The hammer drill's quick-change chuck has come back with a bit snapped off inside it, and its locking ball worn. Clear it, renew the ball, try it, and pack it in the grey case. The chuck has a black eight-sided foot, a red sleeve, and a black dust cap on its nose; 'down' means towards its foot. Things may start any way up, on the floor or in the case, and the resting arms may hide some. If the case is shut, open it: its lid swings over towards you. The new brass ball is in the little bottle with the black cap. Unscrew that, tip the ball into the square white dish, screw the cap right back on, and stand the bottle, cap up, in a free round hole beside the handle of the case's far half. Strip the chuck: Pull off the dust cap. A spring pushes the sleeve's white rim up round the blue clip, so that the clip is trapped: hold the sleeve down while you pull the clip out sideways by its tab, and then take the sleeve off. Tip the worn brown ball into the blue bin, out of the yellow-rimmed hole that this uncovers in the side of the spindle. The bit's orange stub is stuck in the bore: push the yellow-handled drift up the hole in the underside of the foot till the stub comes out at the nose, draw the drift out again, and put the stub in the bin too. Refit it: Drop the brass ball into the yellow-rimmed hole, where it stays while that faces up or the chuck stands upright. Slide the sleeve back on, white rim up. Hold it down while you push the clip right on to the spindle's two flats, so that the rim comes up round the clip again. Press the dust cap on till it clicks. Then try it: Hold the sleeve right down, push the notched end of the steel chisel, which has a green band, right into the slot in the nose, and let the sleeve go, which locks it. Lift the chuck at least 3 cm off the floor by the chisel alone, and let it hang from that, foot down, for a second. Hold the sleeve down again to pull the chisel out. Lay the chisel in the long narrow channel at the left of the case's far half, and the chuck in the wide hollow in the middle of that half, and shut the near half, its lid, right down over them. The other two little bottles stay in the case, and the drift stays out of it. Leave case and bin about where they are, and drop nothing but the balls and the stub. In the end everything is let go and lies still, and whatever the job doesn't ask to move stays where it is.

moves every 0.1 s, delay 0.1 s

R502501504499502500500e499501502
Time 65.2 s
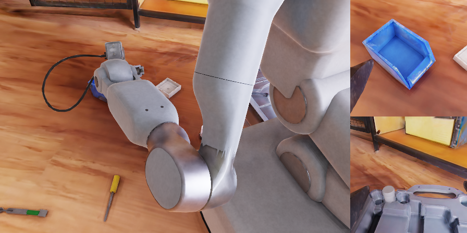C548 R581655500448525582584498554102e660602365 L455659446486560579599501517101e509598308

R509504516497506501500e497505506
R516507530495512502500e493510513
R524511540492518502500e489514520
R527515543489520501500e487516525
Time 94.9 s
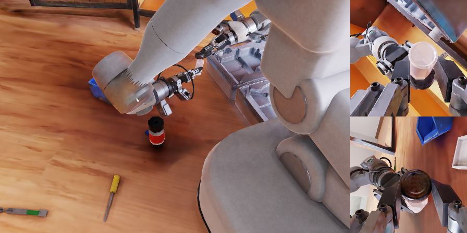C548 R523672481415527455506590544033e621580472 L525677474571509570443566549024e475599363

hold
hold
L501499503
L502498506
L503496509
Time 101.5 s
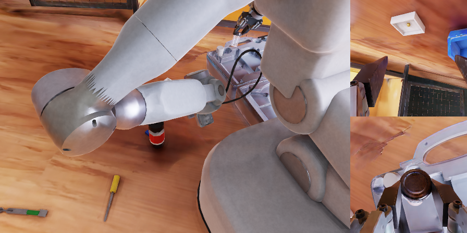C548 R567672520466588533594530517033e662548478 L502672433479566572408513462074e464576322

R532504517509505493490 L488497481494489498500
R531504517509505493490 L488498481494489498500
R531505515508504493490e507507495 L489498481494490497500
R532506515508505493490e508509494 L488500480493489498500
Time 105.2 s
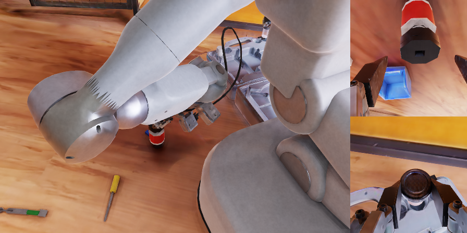C548 R604676543500571570600500499033e664556475 L489678405460585534435500424074e466575318

hold
R501510501 L496509504
R502519501 L492515506
R504520502 L489516505
R504511502 L493509503
R503513498 L495508502
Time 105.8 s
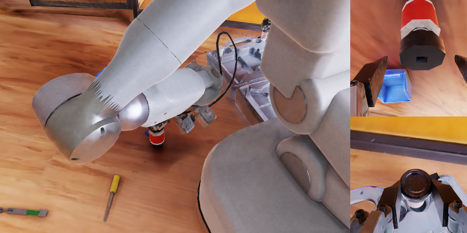C548 R605681544500571570600500500033e662559474 L486683407460585534435500424074e466577319

R501513498 L496509503
R501510501 L495509503
R501508501 L496507503
R501507501 L496506502
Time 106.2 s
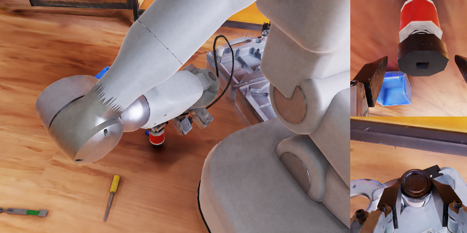C548 R605687543500572570600500500033e660562474 L485686408460585534435500424074e467578320

R501507501 L496506502
R501507501 L496507502
R501506501 L497506502
R501503501 L498503501
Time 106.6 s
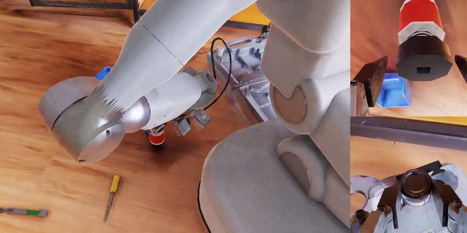C548 R605689543500571570600500500033e659564474 L484688409460585534435500424074e467579320

R501502499
R501502498
R501502498
R501502498
R501502498
R501502498
R501502498
R501502498
R501502498
R501502498
R501502498
R501502498
R501502498499500499540 L500500500500501499460
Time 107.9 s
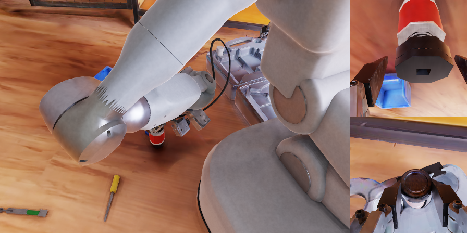C548 R605689544500571570600500500033e659564474 L483689409460585534435500424074e467579320

R501502498499500499540 L500500500500501499460
R501500500499500500537 L498499499500500500460
R501498502500501500518 L499499499500500501460
R501497503501501500505 L499499499500500501460
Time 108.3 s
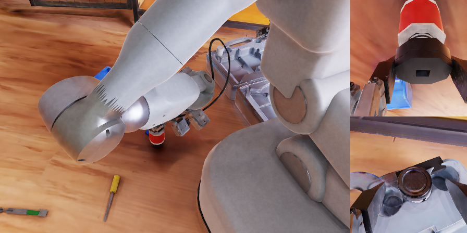C548 R605690542501572569600499500071e658564474 L484689409461586534435501424052e467579320

R500497503 L499499499500500500460
R499497503
R500498503
R494482492499499502500 L500483506504499498490
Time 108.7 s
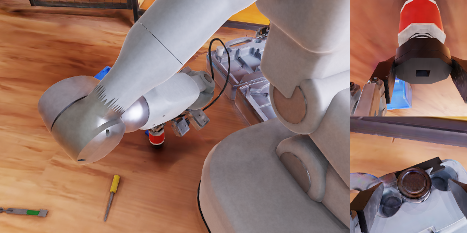C548 R605690542501572569600499499074e659564474 L483689409461586534435501424052e467578320

R489466481498499503500 L501467512508498495490
R477471478495498506500 L501471522512498494490
R467484479493497509500 L501485525514498493490
R470489484494497508500 L500494517511498494490
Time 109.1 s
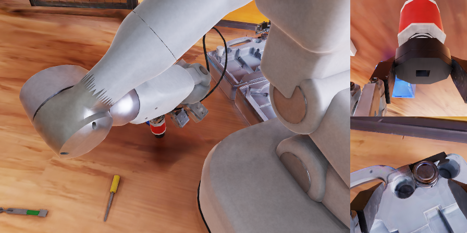C548 R597681534494577564600507502074e664558474 L485681416469584545438518424052e464572318

R472490486494497508500e509500495 L497495515510498495490
R469492485493497509500e508503494 L498495519511497494490
R471493485493498508500 L497495519511497494490
R470493485493498508500 L496495518512498494490
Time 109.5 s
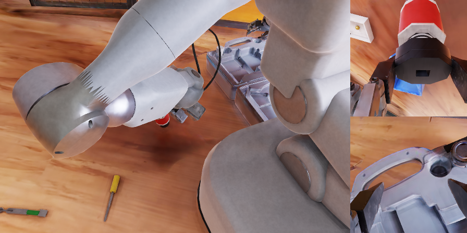C548 R587679528484581557599517504074e666558473 L486680421474580554443533425052e463570317

R468492484493498509500 L497494519512498494490
R470491486494498508500 L496495517511497495490
R470492485493497508500 L497494519511497494490e511506490
R467492484493497509500e502506497 L499494519512497493490e514509489
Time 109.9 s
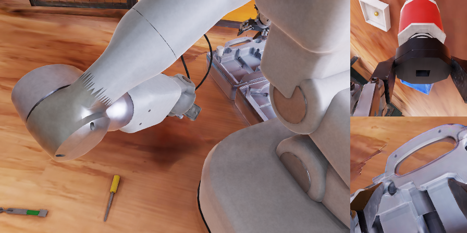C548 R575677521473584547596528505074e666558472 L486679428480572566449550430052e464570315

R469491486494497508500e501508496 L497494519512497494490
R469493484493497508500 L497495518511497494490
R468493484492498509500 L498495520512497493490
R470493486493498508500 L498494519512498494490
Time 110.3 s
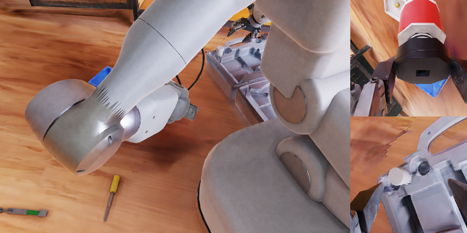C548 R562674514461584537592540505074e666561472 L486677436485563576459566437052e469574312

R471493487494498508500 L498495518511498494490
R469493485493497509500 L498495519511497494490e519517495
R471494485493497508500 L498493520512497494490e520519496
R472493487494498507500e495512497 L497493520512497494490
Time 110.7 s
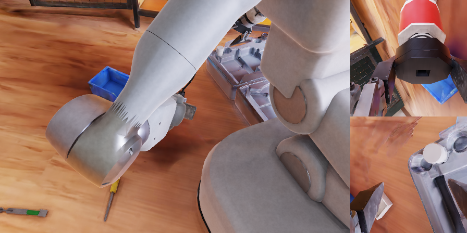C548 R549672507450582526586551504074e664563472 L487676443488552585468579448052e475580311

R470493486493498508500e494514496 L497494519512497494490
R470493486493498508500 L498493520512497494490
R471494487493498508500 L498493521512498494490
R470493485493498509500 L497493521512498493490
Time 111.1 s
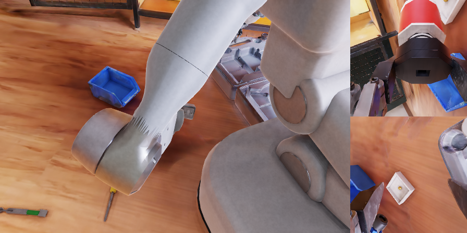C548 R537670500440578515579561501074e661567472 L487675449489539592478589460052e482587312

R472494487493498508500 L497492520512497494490
R472495486493497507500 L497492520512497494490
R470494487493498508500e488516496 L499493521512497493490
R471494487494498508500e489518494 L497493521512497494490
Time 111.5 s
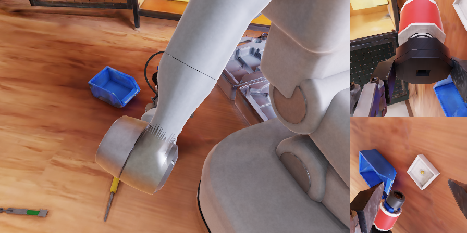C548 R525667493431572505572570497074e656571472 L487673457490525596490596474052e488594316

R472494486493498508500 L498492521512497494490
R471494486493498508500 L498492520512497494490
R474495489494498507500 L498492519511498494490
R485497494496499504500 L497494513507499497490
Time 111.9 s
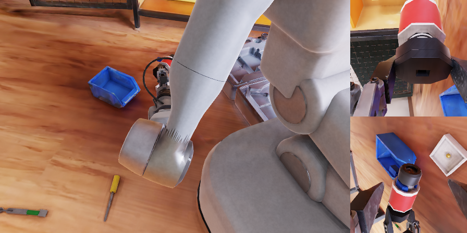C548 R512665486423563495563577492074e650577470 L488672464488511599500599489052e494601322

R488497497497500503500e495512493 L497494511506499498490
R486496495497499504500e494514492 L499493511507499497490
R486497494496499504500 L500493511507498497490
R490498497497500503500 L499494510505499497490
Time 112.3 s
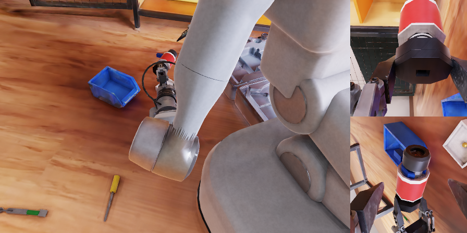C548 R506664483420558490559580489074e647581468 L487671467486504599505600497052e497605326

R492498499498500503500 L500494508504499498490
R492498497 L499492508505499499490
R493498499499500502500 L500492507505499498490
R493497499 L500493507504500498490
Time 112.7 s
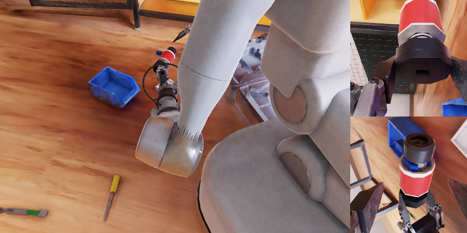C548 R503663481418555488557581487074e644583467 L487671469485500599508600501052e500607329

R494498499498500502500e497507495 L500493507504500499490
R495498498e497508494 L500493507504499499490
L501494505
L501494504
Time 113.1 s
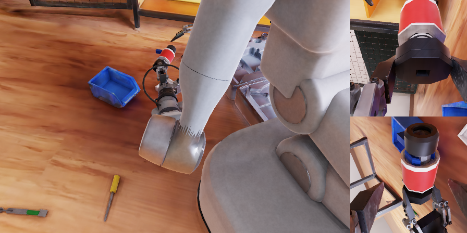C548 R501662480416553486555582485074e643585466 L487671470484497599510599504052e501608331

R500499502 L500493503
L500492504
L500494503
L500494503
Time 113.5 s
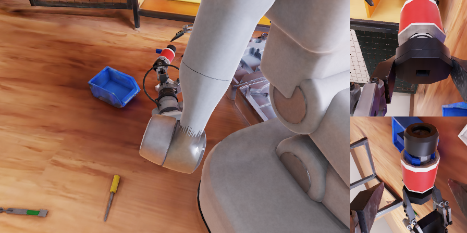C548 R501662480416553487555582486074e643585466 L487670471484497599510599505052e501609332

L500494503
L500494503
L501495502
L500495502
L500497501
L500498501
L500498501
L500498501
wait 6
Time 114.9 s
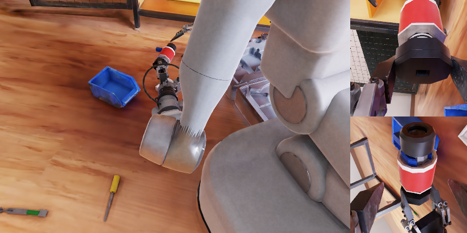C548 R501662480416553487555582486074e642586466 L487669471484496599510599506052e501609332

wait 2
R490507497499499500500
R483512495
R481512493498499500500
R491509496
R493508498
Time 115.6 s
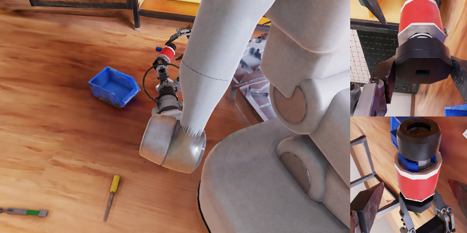C548 R495666479417553484555582485074e636588466 L487669471484496599510599506052e501609332

R491507497
R490507494
R492506495
R494506496
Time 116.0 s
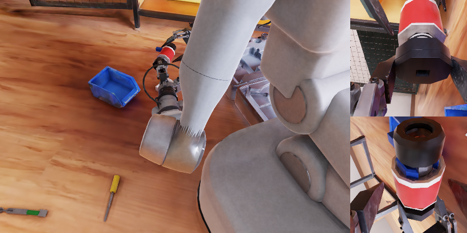C548 R492668478417553485555582485074e632589465 L487669471484496599510599506052e501609332

R494505496
R494506496
R494506496
R496504496
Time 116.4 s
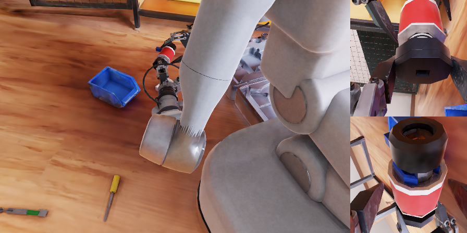C548 R489670478417553485555582485074e630590465 L487669471484496599510599506052e501609332

R498502497
R499501498
R499500497
R499500497
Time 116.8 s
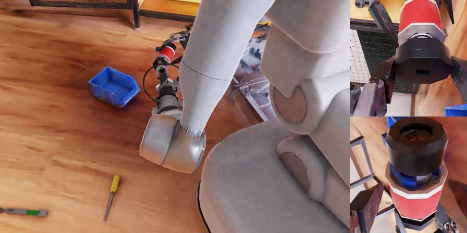C548 R489671478417553485555582485074e629590464 L487669471484496599510599506052e501609332

R499500497
R499500497
R499500497
R499500497
R499500498
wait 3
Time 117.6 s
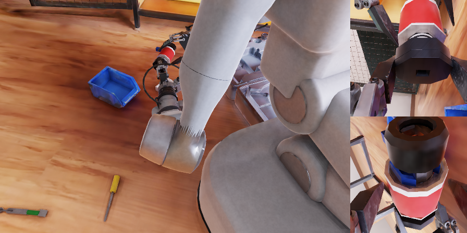C548 R489671477417553484555582485074e629590464 L487669471484496599510599506052e501609332

hold
R500500500499500500460
R500500500499500500460
R500500501500500500460
R501500501500500499460
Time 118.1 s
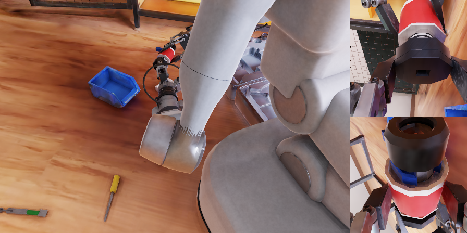C548 R488670477417553484555582484052e629590464 L487669471484496599510599506052e501609332

R501500501500500499460
R500500501500500500460
hold
hold
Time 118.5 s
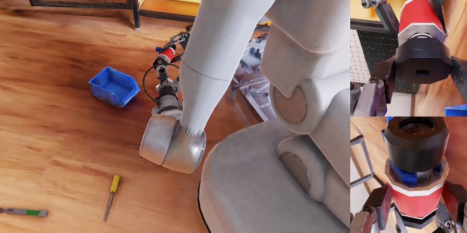C548 R488670477417553484555582484052e629590464 L487669471484496599510599506052e501609332

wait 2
L500500500500501500515
L500500500500501500515
L500501500500500500512
L500503498
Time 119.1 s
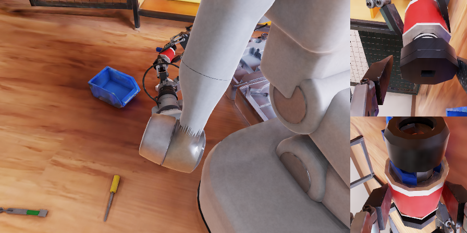C548 R489671477417553484555582484052e629590464 L487668472484494599510599507064e501609332

L500504498
L500505498
L500505498
L502505483
L505506468
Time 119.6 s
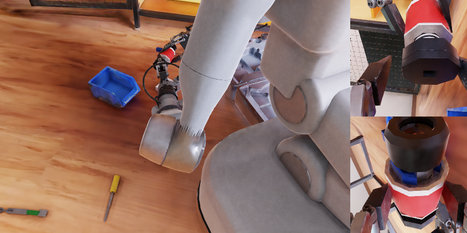C548 R489671477417553483555582484052e629590464 L487668471484494599510599508066e501608331

R501501502 L506508464
R501501504507496500490 L503509479
R499500504514492500490 L499507492
R495496502516490502490 L500509493491502497500
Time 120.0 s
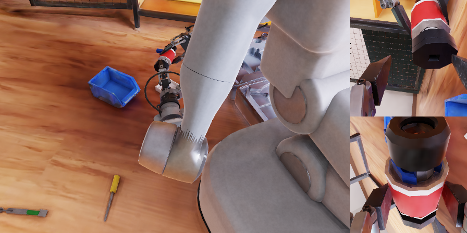C548 R490672477418555484557582492052e629589465 L489667463484493599510599508066e501605325

R493494499516490503490 L502512489484504493500
R493496494516490502490 L502508487483504492500
R494497492516489502490 L505505488484505492500
R493498490515489503490 L503504489484505492500
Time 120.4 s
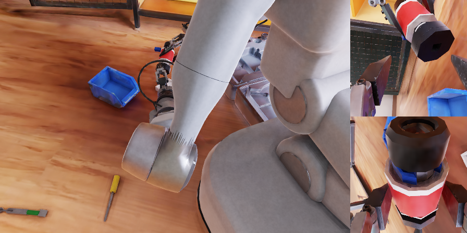C548 R489673478420558487555581521052e627587467 L489670460489514598519597489066e494599318

R493500490515489503490 L501503489483504492500
R495503488515489503490 L501501490483505492500
R495503486516489503490 L500500490483505492500
R495505484516489503490 L497499490484505493500
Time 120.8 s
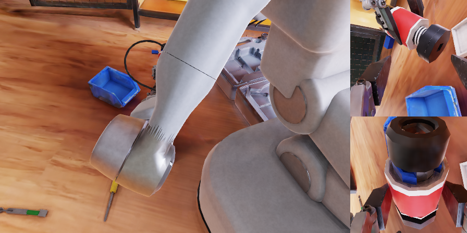C548 R488676475420559488548574547052e625585469 L489670457498537593529589465066e485590313

R495506482515489504490 L497499490484505493500
R495508480515489504490 L496499490483505493500
R497510480515490503490 L495497492483505493500
R496510478515489504490 L493496493483505494500
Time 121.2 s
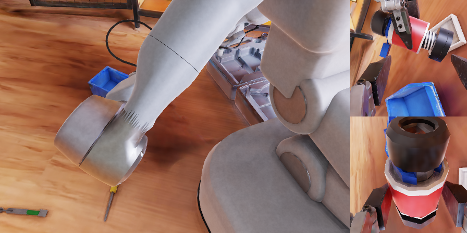C548 R488681468420559491535559573052e623585468 L488668454511559580536572441066e473581314

R496510477515489504490e496508493 L492498492483505494500
R497512477515490504490e496510492 L492500491483504494500
R497512478515491504490 L491502491483504494500
R496511477515490504490 L492504490483504494500
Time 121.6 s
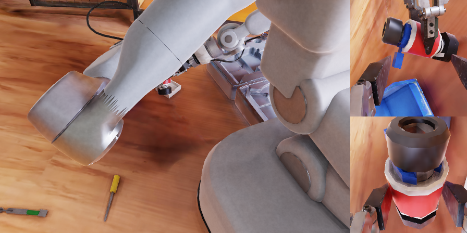C548 R487685461418557492522544587052e621587467 L487667452521573565538555426066e466577319

R497512476515490504490 L490508488483504494500
R497512477516490505490 L491512486482504494500
R497513476516490505490 L491514485482504494500
R496512475515491505490e494514486 L493517485482504494500
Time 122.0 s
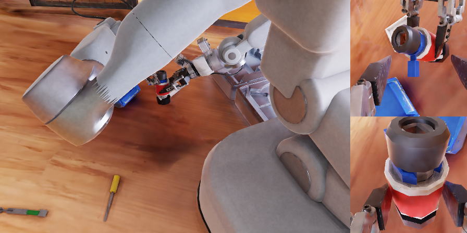C548 R486690452416554493506522597052e618590464 L485668448532583545536533413066e462578328

R496511476514491505490e496515485 L494519485483503494500
R496506484508496504490 L495514489489502496500
R496507492504498502490 L496512490492501497500
R497510495503498502490 L499512488492501497500
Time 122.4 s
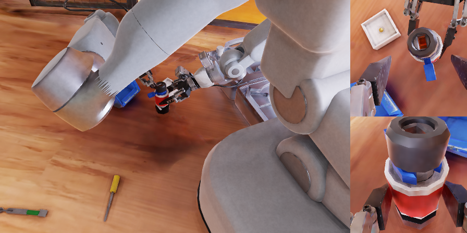C548 R485695445414551493496506600052e615594460 L483672445540587528534515407066e461581338

R498511494503498502490 L499512489493501498500
R498510495 L499511490494501498500
R497507495502499501490e500509489 L499510490494501498500
R497504496e501509489 L498509490495500499500
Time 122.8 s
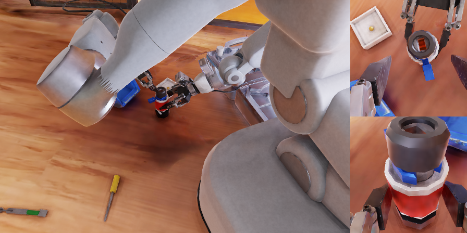C548 R485700443414550493493502600052e613596456 L483674444542588522532508406066e461583341

R497504497501500501490 L498508490495500499500
R497504498501499502490 L499509489494501498500
R497505497501499501490 L499509490495501498500e495495507
R500505497 L499507491496500499500e494494504
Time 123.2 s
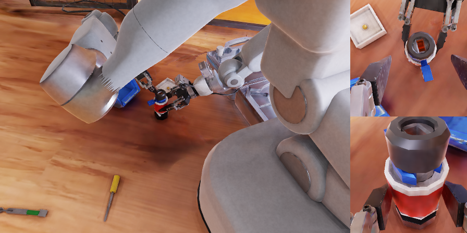C548 R484701443413549493492500600052e613599453 L484676443545588518531503405066e461584344

R501504497e502504495 L497506490496500501500
R503504498 L498505491
R503504499 L498505491
R503504499 L498505491
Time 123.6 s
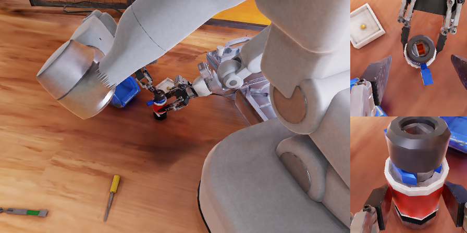C548 R483701442413548494492499600052e613600452 L484676443544588517532502405066e460583345

R504504499 L498505491
R504504499 L498505491
R503504499 L498505491
R503504499 L498504493
R504504499 L499502496
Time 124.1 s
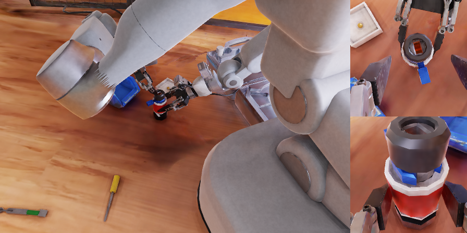C548 R483701442413548494492499600052e613600452 L483677442544588515531501405066e460583345

R504504499 L499501498
R503504499
R503504499
R504504499
R504504499
R503504499 L502505501500494499494
R503504499 L504509503500488499494
